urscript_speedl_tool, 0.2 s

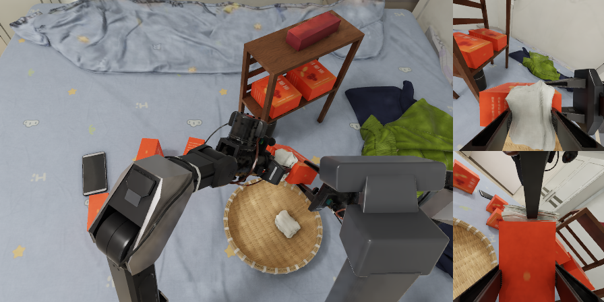R 210 649 346, -55 31 78, 39 -73 56, 49. L 144 612 351, 70 63 33, 60 -27 -76, 44. Camera 876, 2 85 53, 100 -2 0

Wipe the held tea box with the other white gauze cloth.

speedl(in_tool([0.002, 0.002, -0.001, 0.00, 0.00, 0.00]), a=5) # right
rq_move(242) # right
speedl(in_tool([0.004, 0.046, -0.003, 0.01, 0.01, -0.01]), a=5) # left
rq_move(255) # left
